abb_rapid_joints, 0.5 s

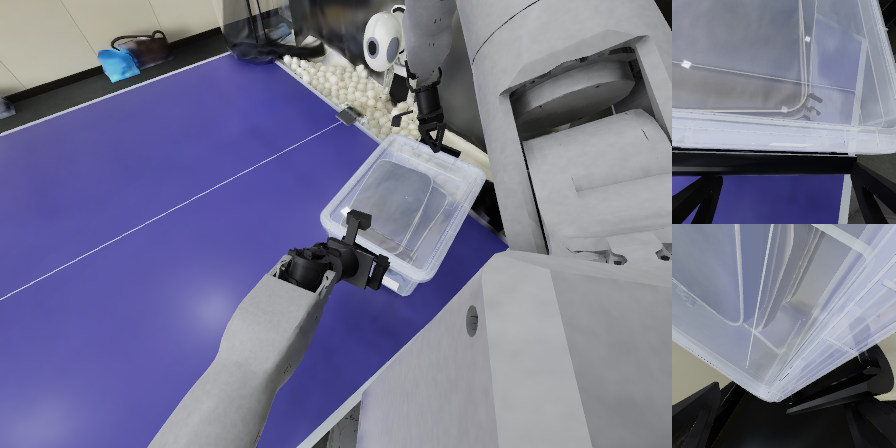R joints 35 -122 66 87 -92 -13 62, 4 -724 204, -38 47 -80, -13 -88 -46, 90. L joints 60 1 -102 -102 63 44 13, 151 -351 185, -46 -54 -70, -88 39 27, 90. Torso joints -255. Base. Head -80 56. Camera 168 -49 775, 9 -54 -84, -99 -17 0
T_ROB_R: MoveAbsJ [34.7,-122.0,65.5,87.5,-91.9,-12.7,61.8], vmax, fine, tool0;
T_ROB_R: g_MoveTo 89.8;
T_ROB_L: MoveAbsJ [60.0,0.9,-102.1,-101.7,63.4,44.3,13.1], vmax, fine, tool0;
T_ROB_L: g_MoveTo 89.8;
Set_torso [-255.3];
Set_base [0.0,0.0,0.0];
Set_head [-80.1,56.4];

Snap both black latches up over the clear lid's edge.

T_ROB_R: MoveAbsJ [33.7,-123.5,65.2,90.0,-92.5,-12.9,61.5], vmax, fine, tool0;
T_ROB_R: g_MoveTo 89.4;
T_ROB_L: MoveAbsJ [59.4,-0.9,-101.8,-100.6,63.3,45.0,12.3], vmax, fine, tool0;
T_ROB_L: g_MoveTo 89.4;
